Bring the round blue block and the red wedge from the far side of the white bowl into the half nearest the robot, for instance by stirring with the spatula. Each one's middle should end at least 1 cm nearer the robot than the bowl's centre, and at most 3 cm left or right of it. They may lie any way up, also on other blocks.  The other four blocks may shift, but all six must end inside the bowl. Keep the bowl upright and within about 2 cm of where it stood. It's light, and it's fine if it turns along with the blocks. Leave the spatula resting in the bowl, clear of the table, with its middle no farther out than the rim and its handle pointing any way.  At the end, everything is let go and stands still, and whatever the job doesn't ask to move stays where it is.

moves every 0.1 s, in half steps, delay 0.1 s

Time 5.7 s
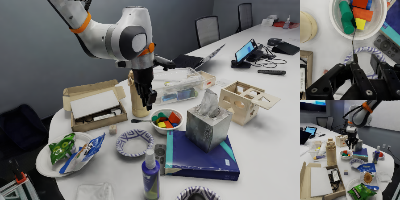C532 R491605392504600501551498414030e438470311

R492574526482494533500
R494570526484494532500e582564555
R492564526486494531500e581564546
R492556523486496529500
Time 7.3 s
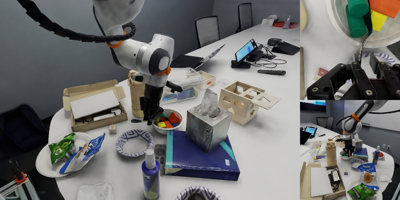C532 R490625394479597485558500419017e461486321

R494510513496504505483e523520503
R494510510496504505493
R496510509498504504500
R495510507
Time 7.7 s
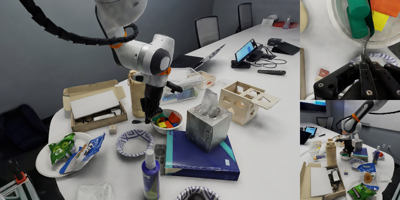C532 R490625395478596485557500418003e463487321

R496508505
R495508503
R495508503
R497508502
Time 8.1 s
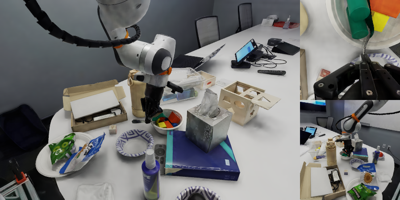C532 R490625395477596484556499417003e464488321

R497508502
R497508502
R497508502
R497508502
R497508502
R497508502
R497508502
R497504502501504502498
R499500503501510502498
R498498508499522503498
R496496514499532503498
R496494521499542505498e513508495
